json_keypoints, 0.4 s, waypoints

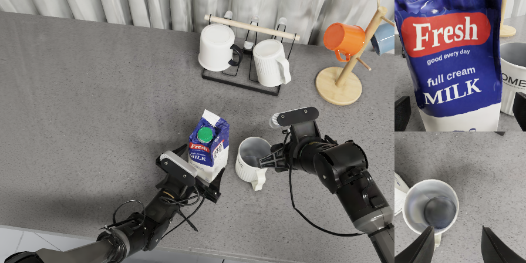R 374 -125 166, 50 19 -84, 35 -94 0, 44. L 366 49 92, 85 -46 -23, -48 -88 -1, 98. Camera 12 40 866, 49 3 -87, 9 -100 2
{"right": {"points": [314.4, -147.7, 267.0, 363.1, -94.9, 165.7, 385.7, -154.7, 165.6]}, "left": {"points": [263.8, 105.1, 119.5, 338.1, -2.5, 91.2, 394.7, 101.4, 92.0]}}

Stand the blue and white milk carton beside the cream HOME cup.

{"right": {"points": [314.8, -149.3, 267.0, 363.5, -95.3, 166.2, 386.6, -155.6, 165.8]}, "left": {"points": [202.3, 137.6, 146.5, 276.6, 29.3, 119.7, 333.6, 134.4, 119.6]}}
